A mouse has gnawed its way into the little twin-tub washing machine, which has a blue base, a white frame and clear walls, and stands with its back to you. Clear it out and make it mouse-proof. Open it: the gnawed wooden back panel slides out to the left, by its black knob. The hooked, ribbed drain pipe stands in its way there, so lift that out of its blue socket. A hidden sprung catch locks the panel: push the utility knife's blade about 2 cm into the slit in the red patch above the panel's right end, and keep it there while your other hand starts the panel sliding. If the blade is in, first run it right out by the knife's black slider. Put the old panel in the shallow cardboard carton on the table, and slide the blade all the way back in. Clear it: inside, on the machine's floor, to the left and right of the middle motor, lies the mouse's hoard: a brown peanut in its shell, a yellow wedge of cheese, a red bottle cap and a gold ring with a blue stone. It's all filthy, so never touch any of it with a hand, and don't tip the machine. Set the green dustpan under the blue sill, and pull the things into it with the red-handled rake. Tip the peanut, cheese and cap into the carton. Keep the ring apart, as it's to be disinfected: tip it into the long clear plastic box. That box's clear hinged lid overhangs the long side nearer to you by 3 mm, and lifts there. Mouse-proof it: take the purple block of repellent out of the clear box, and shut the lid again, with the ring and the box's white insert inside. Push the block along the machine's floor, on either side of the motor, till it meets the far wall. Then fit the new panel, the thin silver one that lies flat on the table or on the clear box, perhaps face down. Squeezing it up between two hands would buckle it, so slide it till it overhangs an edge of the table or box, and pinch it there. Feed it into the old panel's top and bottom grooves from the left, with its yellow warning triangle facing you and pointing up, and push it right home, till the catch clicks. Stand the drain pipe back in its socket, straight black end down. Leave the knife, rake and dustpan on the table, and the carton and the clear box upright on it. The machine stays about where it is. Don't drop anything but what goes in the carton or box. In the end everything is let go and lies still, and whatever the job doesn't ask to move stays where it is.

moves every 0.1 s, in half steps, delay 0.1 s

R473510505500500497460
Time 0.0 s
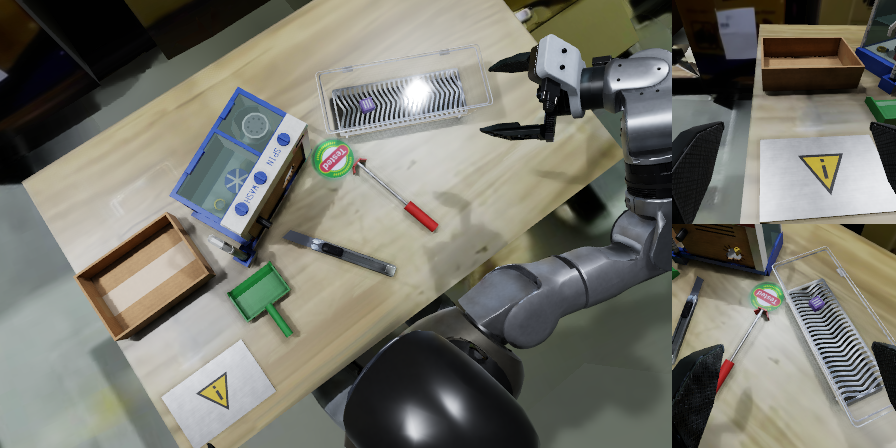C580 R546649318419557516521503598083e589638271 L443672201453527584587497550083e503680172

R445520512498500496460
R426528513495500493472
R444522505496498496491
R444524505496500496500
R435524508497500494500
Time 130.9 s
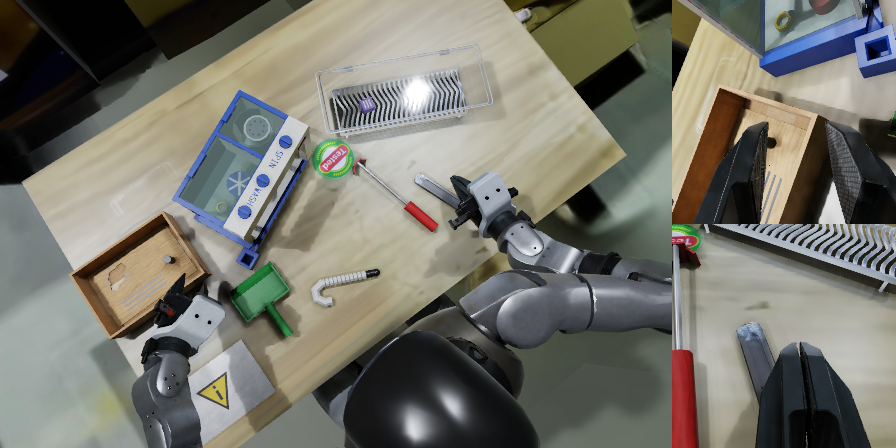C580 R544695305454546576583493555000e593641254 L443687262505562578570554453031e456652183

R482496513509510505500 L544500478501542528500
R482496513509510505500 L544506476500542527500
R482496513509510505500 L541510476498542523500
R482496513507510504500 L540512474497542521500
R482494513507510504500 L532512475497540521500
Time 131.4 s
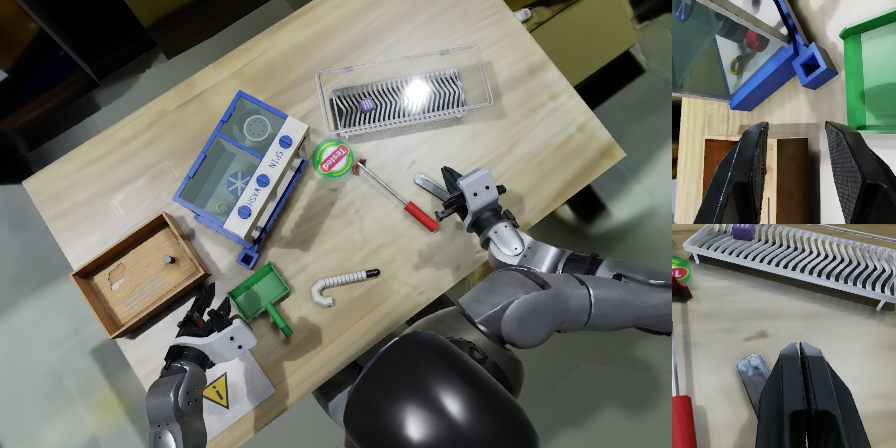C580 R541694309459539583588493547000e592649254 L453687258517564575541565436031e458651179

R482494513509510505500e490536493 L526514475495540523500
R481492515510510507500e488538492 L522512476494540521500
R481494515509510505500 L520512478495542520500
R481494515509510505500 L520512478494542519500
R484496515509510505500 L520512478494542519500
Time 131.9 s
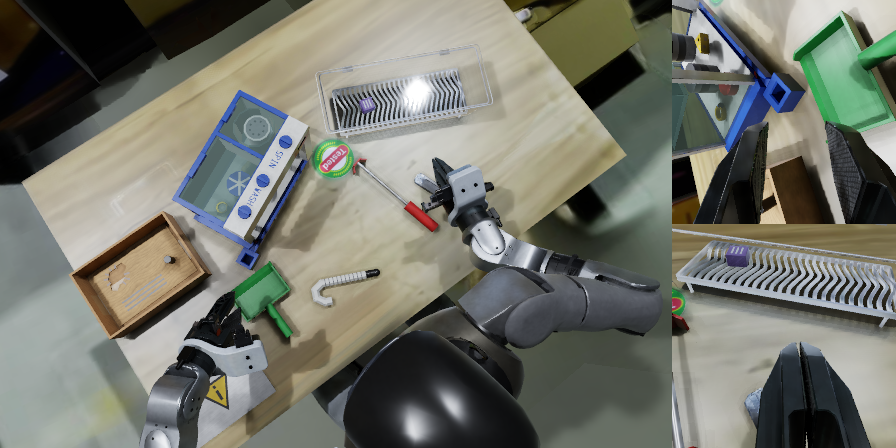C580 R537693312465532588592495538000e590657253 L459688254529569567508568427031e457650180

R485496516510510504500 L519512477494542519500
R485494516509510502500 L519512477495542517500
R484494515509510502500 L519514477492540517500
R485494513509512505500 L519514477494540519500e495514520
R486496515509512505500 L519512477494540519500e495514520
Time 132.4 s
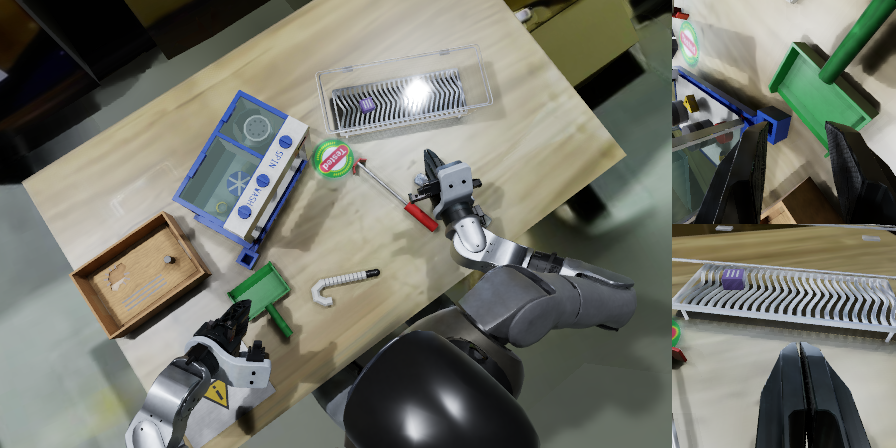C580 R533692316472525593595497530000e586664254 L464690250538576553474564428031e455651184

R486494515510512504500 L516508480497540519500
R489496509507506501500 L507506487496526513500
R490496507507506501500 L508506488496524510500
R489494509506506503500 L511508485495524509500
R488492510506506503500 L512508487496526510500
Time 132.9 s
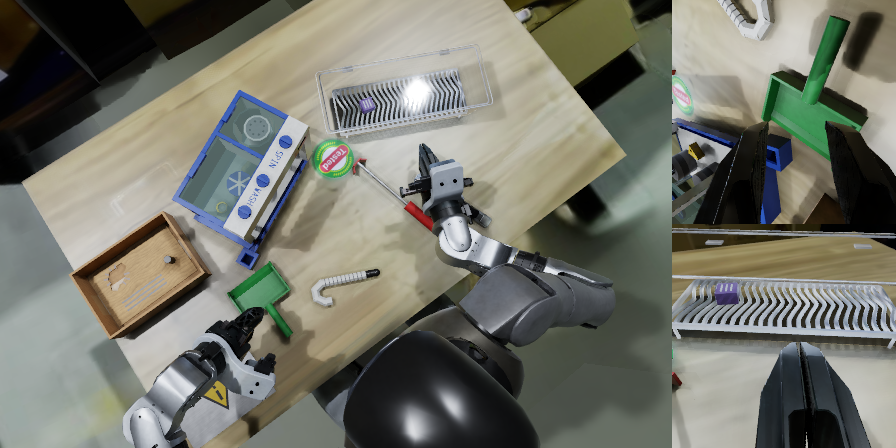C580 R532692319479520596597498522000e582669255 L467690247541581542450558436031e454652188

R492494506 L508508488496516507500
R493496505504504501500 L507508490497514506500
R492496506506504503500 L508506491498516509500
R488494508507506504500 L509504490498522509500
R489492509507506504500 L511504491498522509500
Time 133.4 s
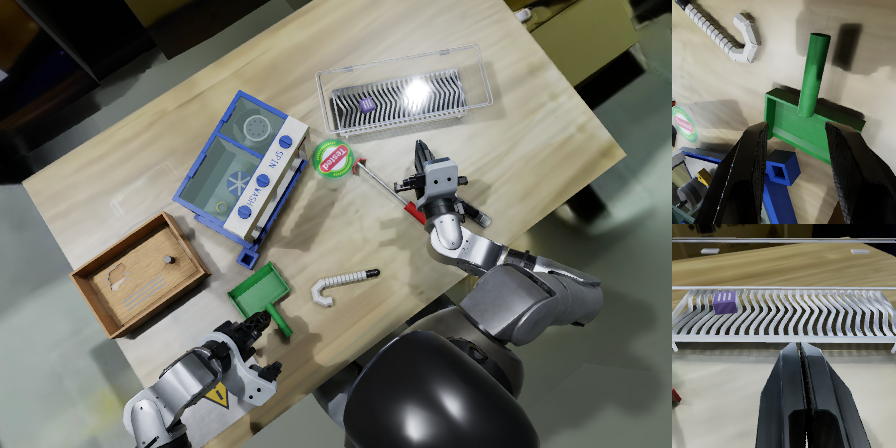C580 R530692320482517597598498518000e580672255 L469691245540585535437553444031e454652190

R490492505504502504500 L508506491497516506500
R493494502 L503506494497506503500
R494494500 L503506497
R494494500 L501504499
R494494500 L501504499
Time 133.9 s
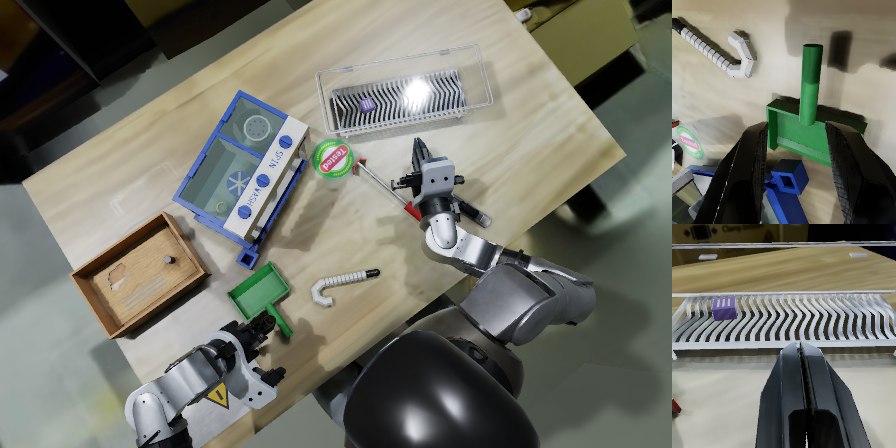C580 R530692321484516598599499516000e578673256 L470691244540586531430551449031e453651191

R494494500 L501504499
R494494500 L501504499
R494494500 L501504499
R494494500 L501504499
R496494502
R496496502
R497496500
R497496500
R497496500
R497496500
R497496500
R497496500
R497496500
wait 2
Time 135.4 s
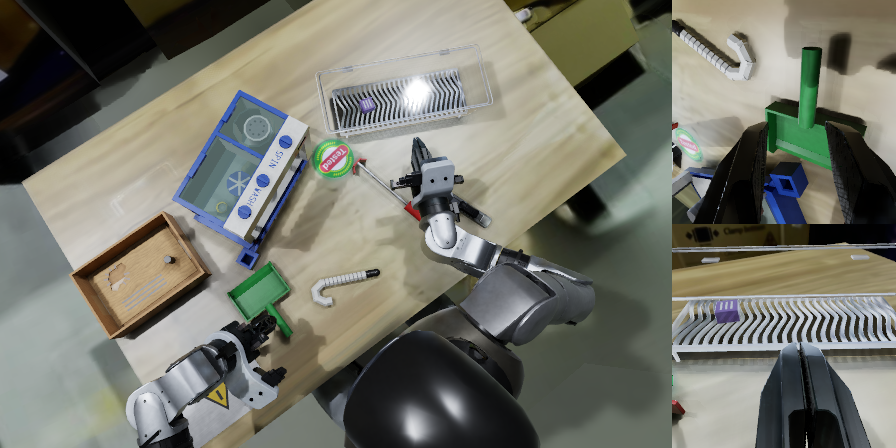C580 R529691321484515598599500516000e578674256 L470691244540586530431550449031e453652191

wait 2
R493498529 L509524502
R487496559500502497500 L517548505500502500500
R494504557 L520560510
R506512538494504497500 L518560513
R509500517496504499500 L507538510
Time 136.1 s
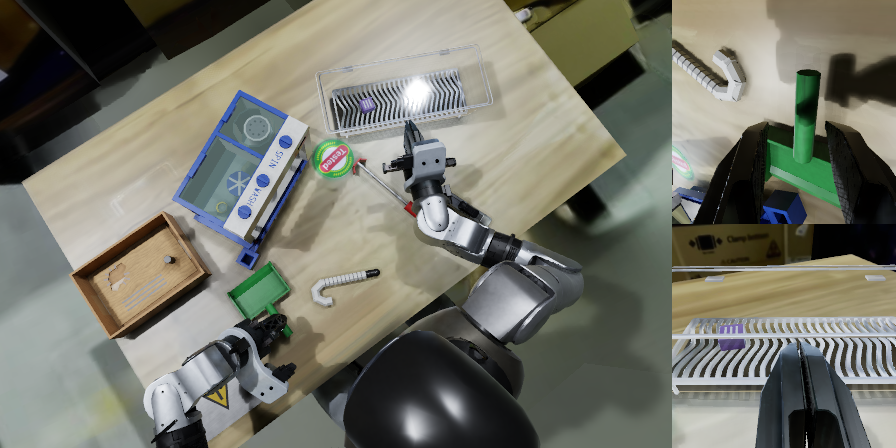C580 R526690328483513598599499517000e575675262 L474700244542586529431551449031e455657192

R508482512 L497514506
R503466508 L494500503
R503458508
R500450524
R497442541
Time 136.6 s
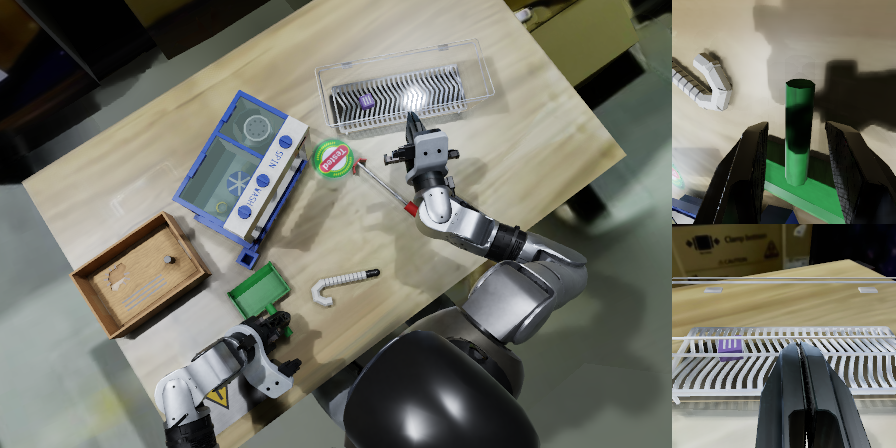C580 R526685330484514598599498517000e576673265 L474704245540587529430550449031e456661192

R499456537
R502456540
R500450547
R499454540e488490530
R502462545e483492530
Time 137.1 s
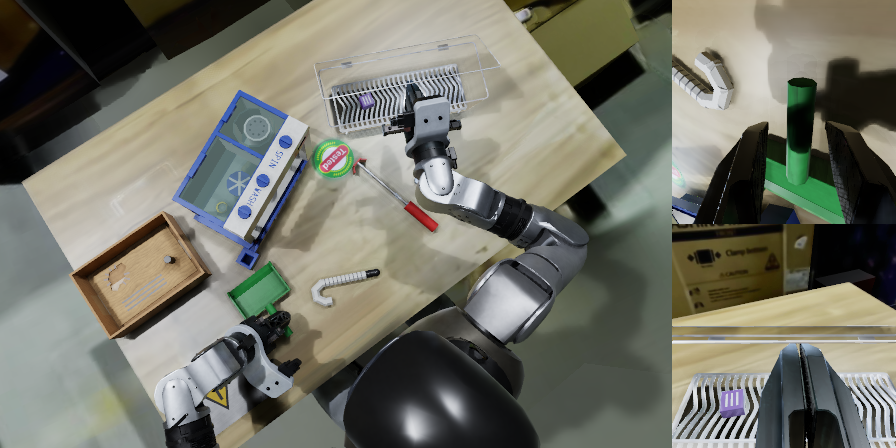C580 R525673339483514598598498517000e575669274 L474703245541586530430550449031e456661192

R501460558
R502466551
R504478552499504501500
R502482554
R502480557
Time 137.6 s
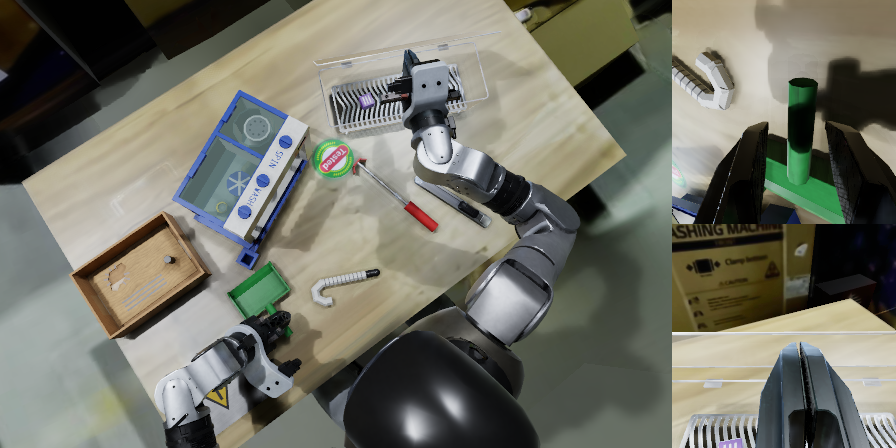C580 R523667348483514598599498517000e571667280 L474703245541586530430550449031e456661192

R506486541
R506496535
R504498534
R503498532
R504498528
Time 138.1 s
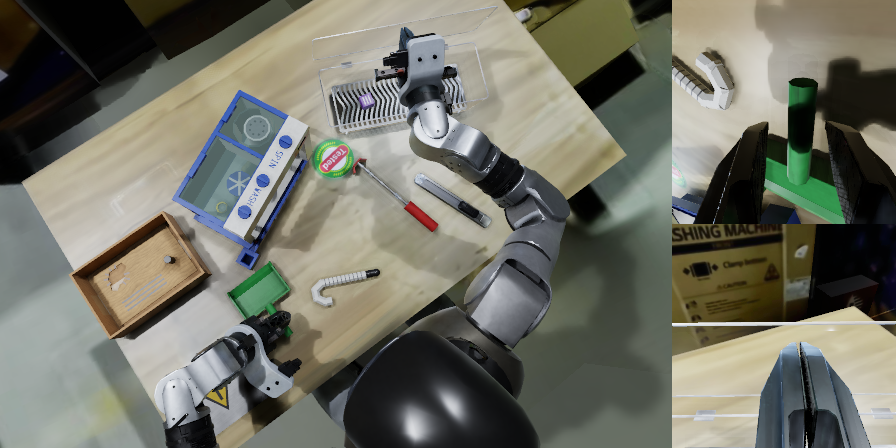C580 R522666356483516597599499517000e568666285 L474703245541586530430550449031e456661192

R505494524
R505494521
R504492520
R504490520
R504492520
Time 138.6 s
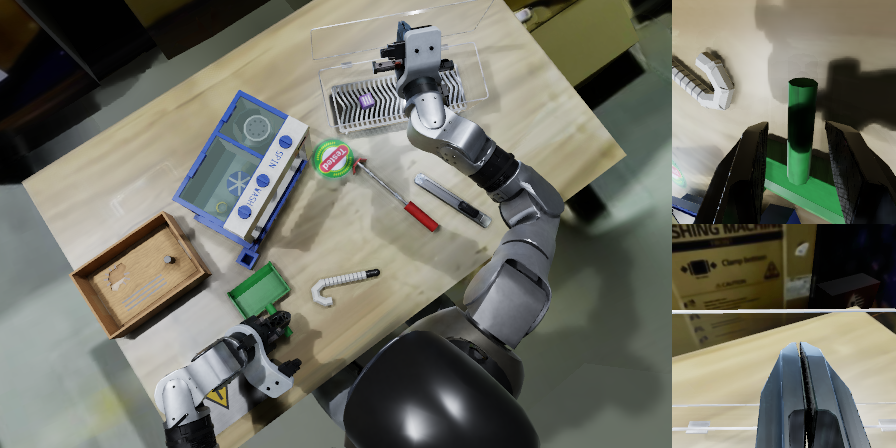C580 R521667359483516597599499517000e566666286 L474703245541586530430550449031e456661192

R505490518500502503500
R506490514
R506490511
R506490508
R505490507
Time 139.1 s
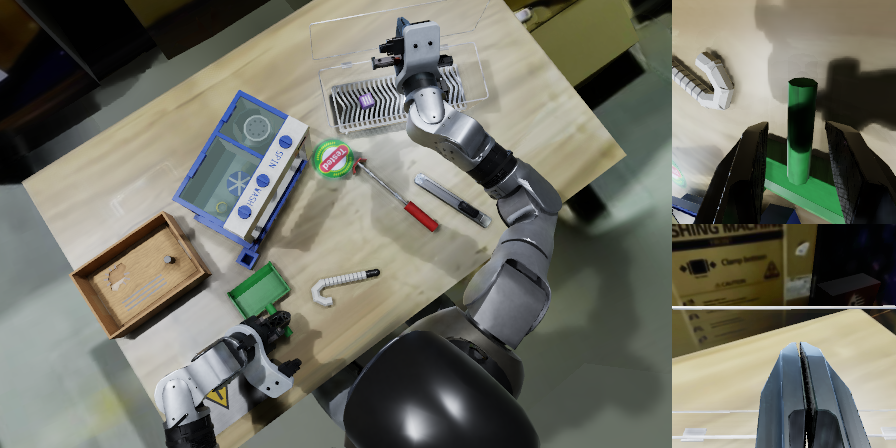C580 R521668361483517597598498517000e565665287 L474703245541586530430550449031e456661192

R505488507
R505488507
R505488507
R505488507
R505488507
R506490505
R504494504
R503498503
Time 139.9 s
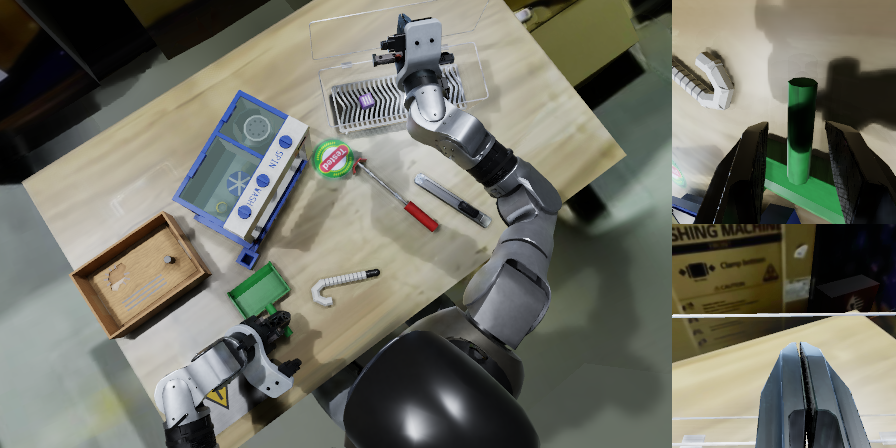C580 R521667361484516597599499517000e565665287 L474703245541586530430550449031e456661192

hold
hold
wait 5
L500500500500500500468
L500500500500500500468
L500500500500500500483
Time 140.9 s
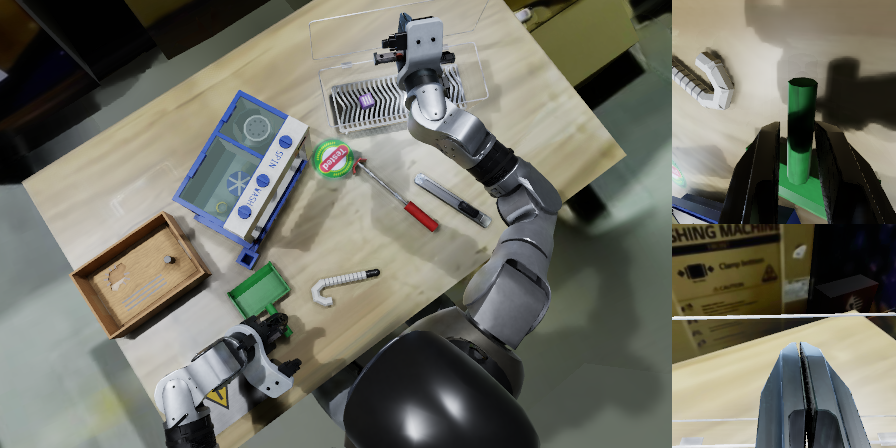C580 R522666362484516597599499516000e565665287 L474703245541586530430550449015e456660192

L500500500500500500487
L500500500500500500487
L500500500500500500487
R501500496501500499500 L504470504499500499490
R502502491503500500500 L509440508496498499490
R504502487506500500500 L517422511495496493490
R502502486 L541442527492490488490
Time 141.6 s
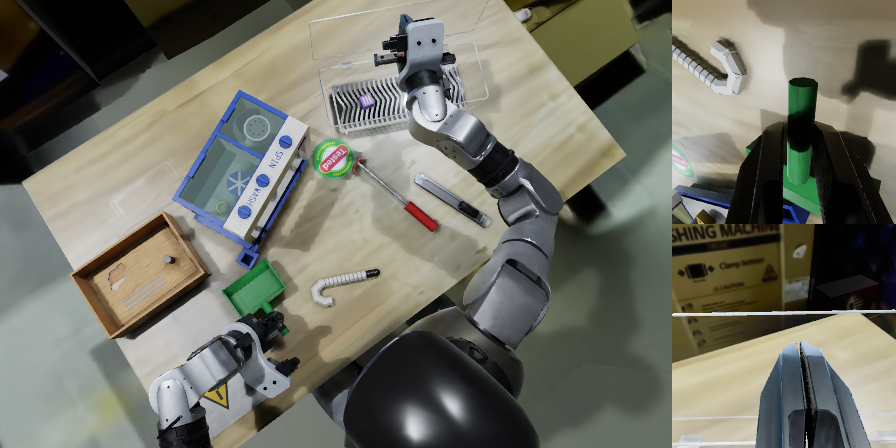C580 R522667361484515597599499516000e565665287 L473697246538587530429548449014e454657194

R502502486506500500500 L554462542487486485490
R502504486506500500500 L563474553484484485490
R502502489 L544484535487488488490
R502502489504500498500 L540494537493486490490
R502504489504500498500 L542498549495482493490
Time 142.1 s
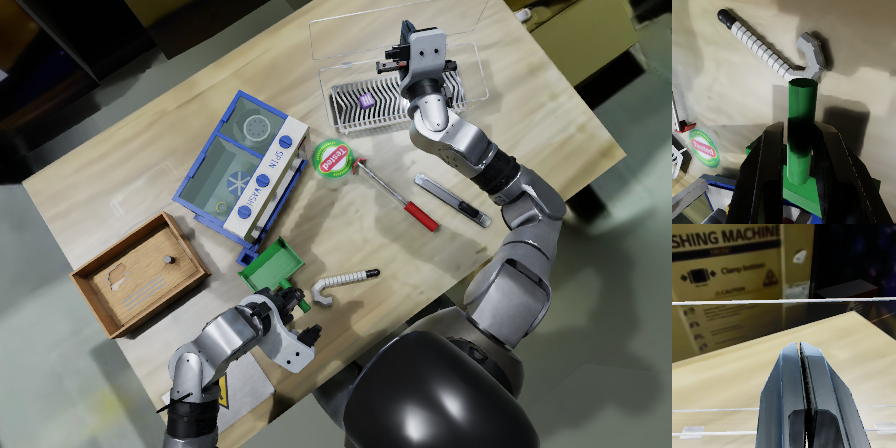C580 R523667359484512598599500516000e567667285 L483689255542587528438549439014e453655201

R505506486507500498500 L551496566498480493490
R502504489 L526500546497484497490
R501504487 L523514546500482503490
R499506486504498498500 L528524553505480507490
R501508484 L535528562506478508490
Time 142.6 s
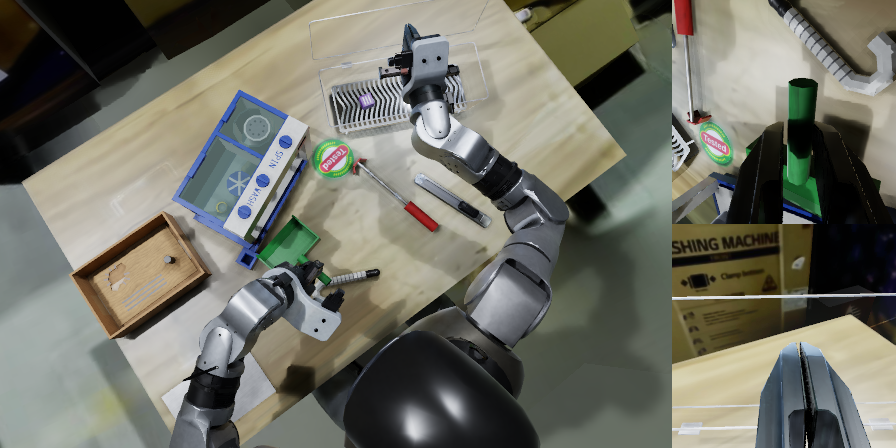C580 R524667357484509598599499516000e568667283 L491689266541585532448551432014e455658210

R500506489 L520522546505482507490
R500504489504498498500 L513524536505484507490
R500506489 L510524531503486508490
R500508489 L514524529505488507490
R498506490 L512520525505490507490
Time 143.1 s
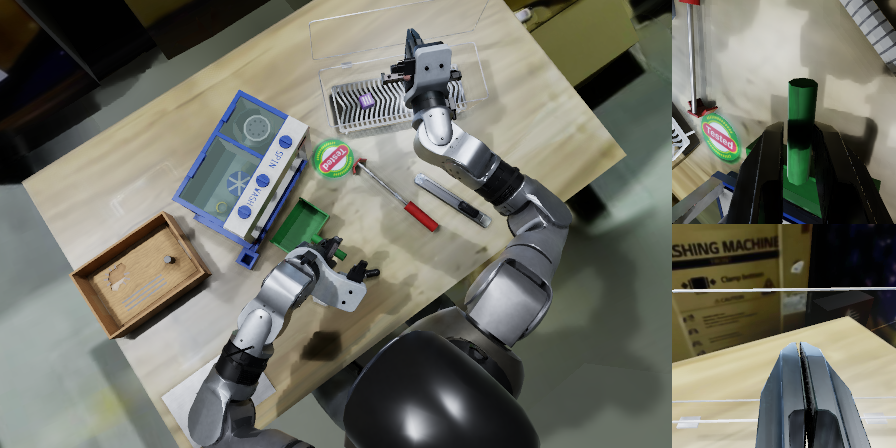C580 R524667356484507598599499516000e569668282 L496694275533586539454550427014e459662217

R500508492 L509516519503492506490
R500506492 L508512518503492506490
R498506493501500499500 L506510514502494504490
R498506493 L508508512
R498506493 L509508511503496503490
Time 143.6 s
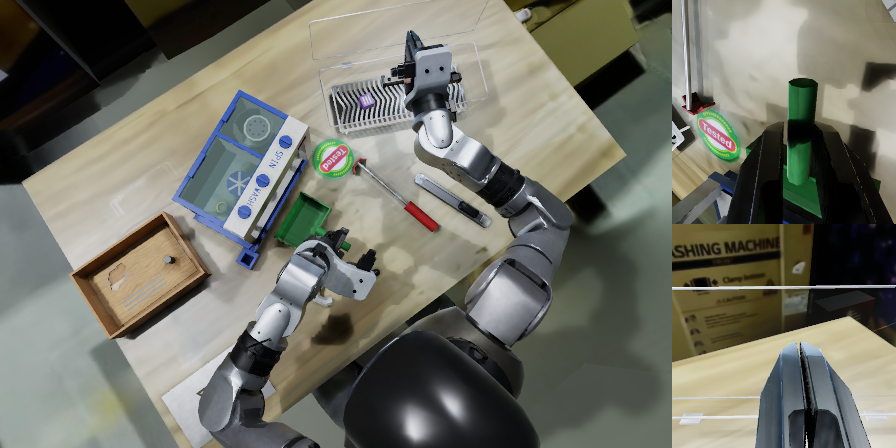C580 R524667355484506598599499517000e570668281 L497697279527587542457550425014e461664220

R498506493 L509508511
R498508493 L508506512503498503490
R500508494 L507504510
R500508494 L507502507
R500508494 L506498505
